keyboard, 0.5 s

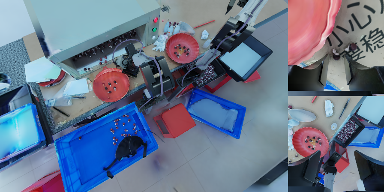R 492 482 583, 18 88 43, 92 0 -39, 87. L -77 776 370, -39 92 6, 19 1 98, 37. Camera 798, 0 97 26, 100 0 0

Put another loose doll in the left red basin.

L> r1 w2 x29
